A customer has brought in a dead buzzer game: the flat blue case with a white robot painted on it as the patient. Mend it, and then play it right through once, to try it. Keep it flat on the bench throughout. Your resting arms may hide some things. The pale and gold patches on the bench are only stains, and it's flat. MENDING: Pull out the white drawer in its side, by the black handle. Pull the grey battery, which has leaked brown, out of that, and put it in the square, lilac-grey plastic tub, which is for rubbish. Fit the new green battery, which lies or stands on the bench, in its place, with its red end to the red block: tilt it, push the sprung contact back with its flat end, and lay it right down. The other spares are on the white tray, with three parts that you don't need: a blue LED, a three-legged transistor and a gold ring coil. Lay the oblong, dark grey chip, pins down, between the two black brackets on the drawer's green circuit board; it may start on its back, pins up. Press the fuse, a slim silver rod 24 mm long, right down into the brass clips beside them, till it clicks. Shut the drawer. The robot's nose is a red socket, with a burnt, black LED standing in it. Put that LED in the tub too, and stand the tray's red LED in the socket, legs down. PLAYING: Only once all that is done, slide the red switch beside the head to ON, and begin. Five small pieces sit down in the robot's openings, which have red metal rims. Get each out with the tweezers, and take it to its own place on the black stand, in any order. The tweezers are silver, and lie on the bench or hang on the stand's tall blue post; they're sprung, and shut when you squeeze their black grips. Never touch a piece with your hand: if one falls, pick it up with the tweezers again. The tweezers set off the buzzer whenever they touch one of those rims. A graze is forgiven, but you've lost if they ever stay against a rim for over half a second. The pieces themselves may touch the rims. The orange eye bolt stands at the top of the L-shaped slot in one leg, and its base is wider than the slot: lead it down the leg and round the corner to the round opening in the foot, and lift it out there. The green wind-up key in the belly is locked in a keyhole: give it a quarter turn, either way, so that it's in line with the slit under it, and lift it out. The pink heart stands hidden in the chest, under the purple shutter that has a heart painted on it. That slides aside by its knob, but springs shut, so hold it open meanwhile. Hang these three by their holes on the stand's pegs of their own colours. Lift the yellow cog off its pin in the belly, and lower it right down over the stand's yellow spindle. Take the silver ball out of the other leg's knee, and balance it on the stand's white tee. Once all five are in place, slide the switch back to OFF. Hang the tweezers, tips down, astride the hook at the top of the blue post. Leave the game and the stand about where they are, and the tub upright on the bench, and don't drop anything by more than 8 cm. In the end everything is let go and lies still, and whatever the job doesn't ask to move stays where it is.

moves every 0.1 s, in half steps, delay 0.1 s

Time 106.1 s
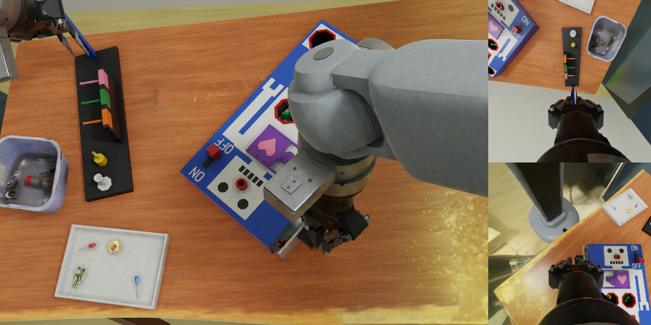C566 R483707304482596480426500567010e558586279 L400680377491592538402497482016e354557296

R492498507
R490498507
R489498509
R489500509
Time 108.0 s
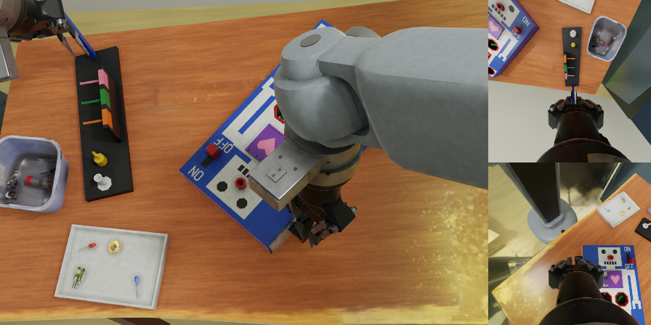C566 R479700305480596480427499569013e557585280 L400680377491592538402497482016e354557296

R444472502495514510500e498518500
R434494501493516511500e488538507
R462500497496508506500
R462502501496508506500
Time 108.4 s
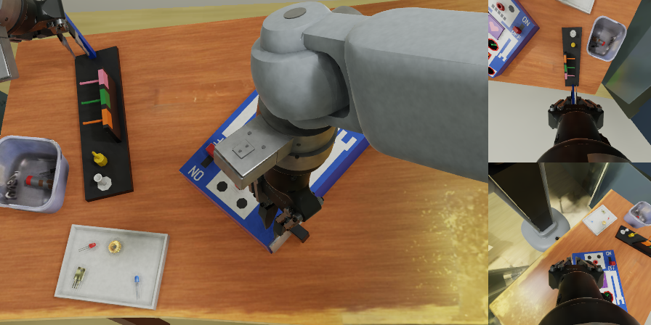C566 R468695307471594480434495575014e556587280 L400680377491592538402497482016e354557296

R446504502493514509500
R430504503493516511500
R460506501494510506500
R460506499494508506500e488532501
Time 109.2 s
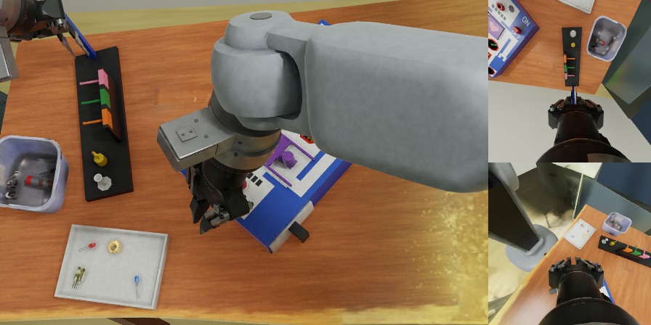C566 R445695309454587480449493586014e549597283 L400680377491592538402497482016e354557296

R444506504491512509500
R430506503491514511500
R460506499494508506500e484536497
R460506499492508507500e484538495
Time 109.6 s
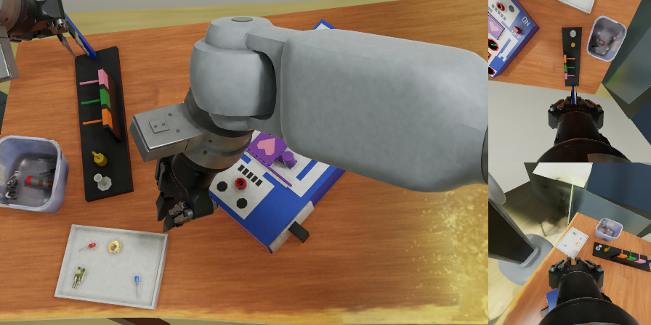C566 R433695311447582481457493590014e544603284 L400680377491592538402497482016e354557296

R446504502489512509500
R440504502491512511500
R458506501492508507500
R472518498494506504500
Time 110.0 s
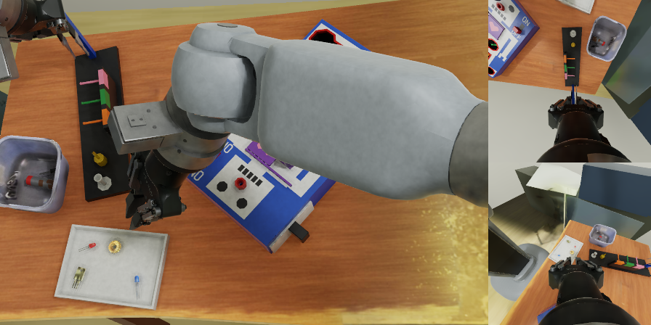C566 R422694312439577480464496593014e540609284 L400680377491592538402497482016e354557296

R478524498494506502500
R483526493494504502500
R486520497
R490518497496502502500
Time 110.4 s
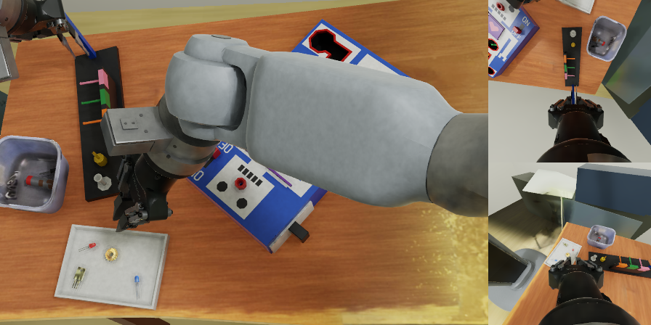C566 R418698313437575481468497595014e537613284 L400680377491592538402497482016e354557296

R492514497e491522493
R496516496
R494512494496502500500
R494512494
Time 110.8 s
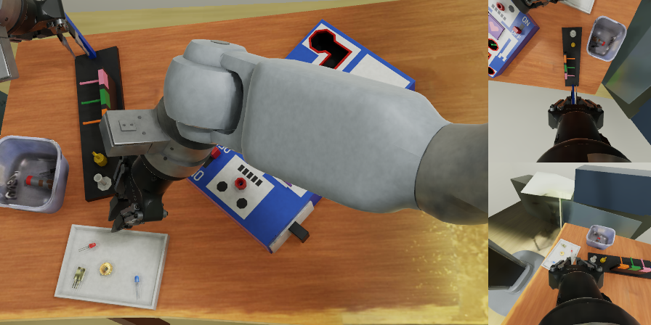C566 R415700313435574481469498595014e535616283 L400680377491592538402497482016e354557296

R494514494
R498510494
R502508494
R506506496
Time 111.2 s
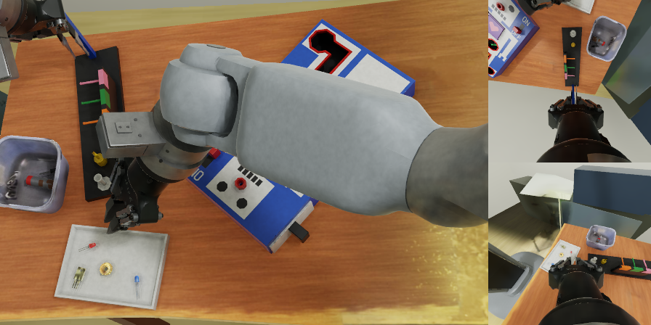C566 R414701313435574481470498595014e534617283 L400680377491592538402497482016e354557296

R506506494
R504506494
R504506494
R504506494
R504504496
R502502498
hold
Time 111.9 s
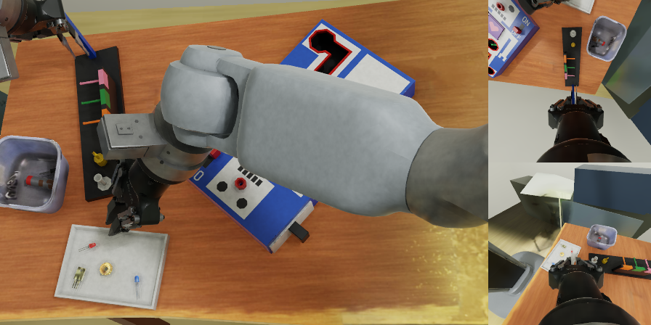C566 R414701312436574480470499595014e533618284 L400680377491592538402497482016e354557296

hold
R486510495
R471516490
R467518486
R479510492
R486510497
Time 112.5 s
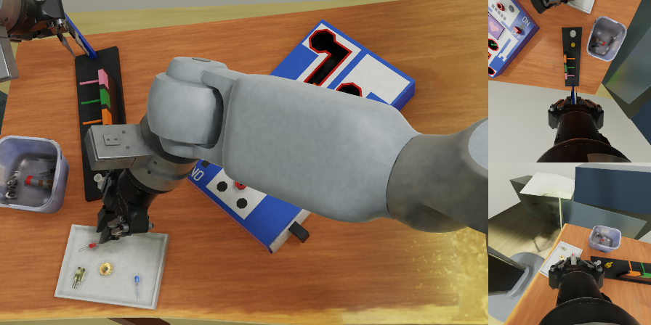C566 R410704310436574480469499595014e530619284 L400680377491592538402497482016e354557296

R486510497500502502500
R486510495e491516493
R488508495
R488506499
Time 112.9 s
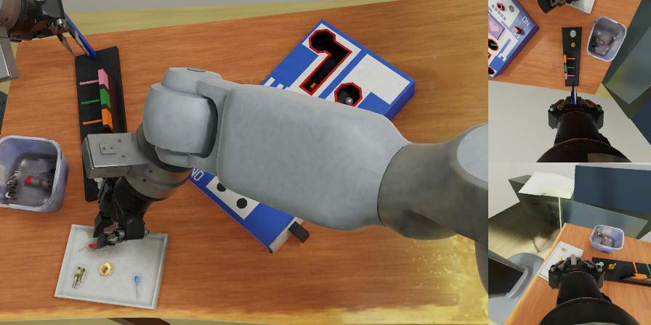C566 R407706309435574480470499595014e528621283 L400680377491592538402497482016e354557296

R490506501
R492506501
R494506500
R494506498
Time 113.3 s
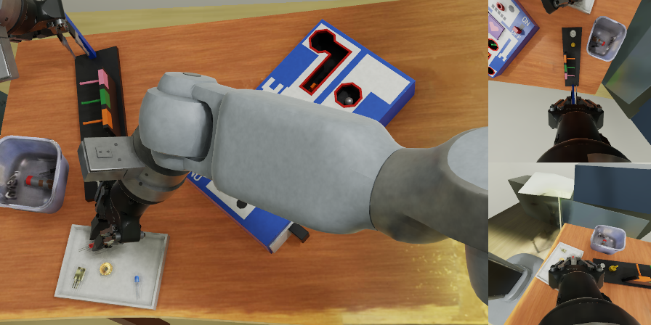C566 R406708309435574480470499595014e527622283 L400680377491592538402497482016e354557296

R496504500
hold
hold
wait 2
R498500500500500500491
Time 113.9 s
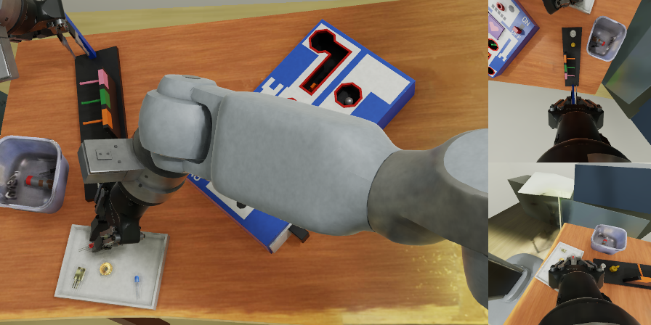C566 R406708309435573481470499595014e527623283 L400680377491592538402497482016e354557296

R498500500500500500491
R500500500500500500494
hold
hold
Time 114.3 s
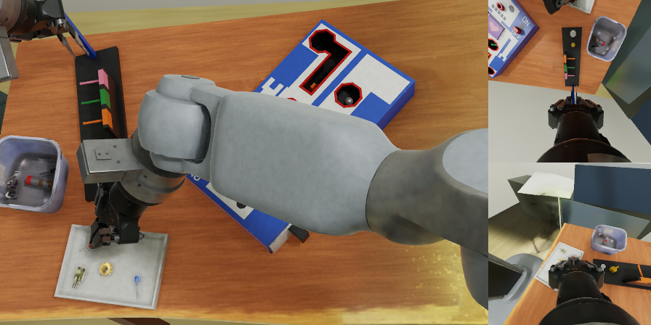C566 R406708309435573480470499595005e527623283 L400680377491592538402497482016e354557296

hold
R500500500500500500506
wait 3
R500484500
R500470500
R519450509512500497500
R539438515522500494500
R553448518529498492500
